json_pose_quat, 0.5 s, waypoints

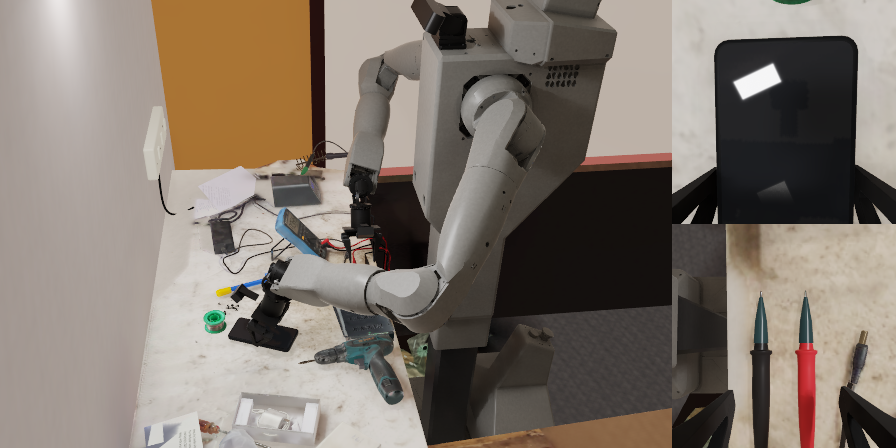R 270 -76 51, 1 46 -89, 100 0 1, 65. L 560 170 25, 29 -13 -95, -43 -90 -1, 80. Camera 525 1582 1316, -9 -82 -56, -99 11 0
{"right": {"position": [0.270, -0.076, 0.051], "rotation": [0.165, -0.687, -0.687, -0.170], "gripper": 0.065}, "left": {"position": [0.560, 0.170, 0.025], "rotation": [0.031, 0.963, -0.217, 0.159], "gripper": 0.080}}

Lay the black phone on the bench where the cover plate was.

{"right": {"position": [0.272, -0.076, 0.052], "rotation": [0.167, -0.688, -0.685, -0.169], "gripper": 0.066}, "left": {"position": [0.569, 0.164, 0.013], "rotation": [0.031, 0.960, -0.221, 0.166], "gripper": 0.090}}
